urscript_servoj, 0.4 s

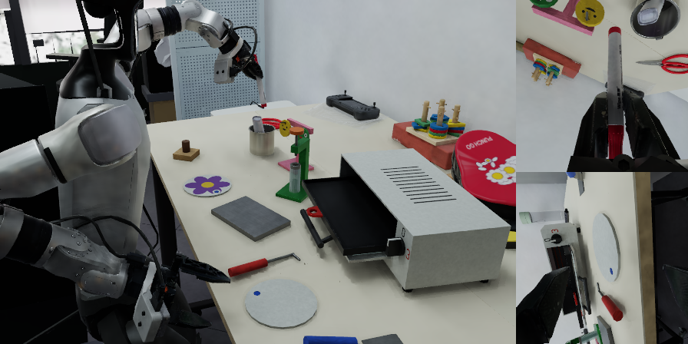R joints 64 -17 19 -38 105 -20 19, 111 -216 30, 90 -27 -35, -34 10 -94, 82. L joints -126 88 -115 30 32 -48 -31, 374 334 229, 65 13 -75, -45 86 -25, 13. Camera -17 -776 510, 30 85 -42, 94 -33 0
servoj([1.1185, -0.3039, 0.3339, -0.6569, 1.8338, -0.3477, 0.3277]) # right
rq_move(3) # right
servoj([-2.1989, 1.5294, -2.0010, 0.5163, 0.5590, -0.8357, -0.5470]) # left
rq_move(213) # left

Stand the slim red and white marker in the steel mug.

servoj([1.1379, -0.2349, 0.2846, -0.6582, 1.7998, -0.2687, 0.3059]) # right
rq_move(0) # right
servoj([-2.0630, 1.3508, -2.0751, 0.9489, 1.0205, -0.9504, 0.0959]) # left
rq_move(232) # left
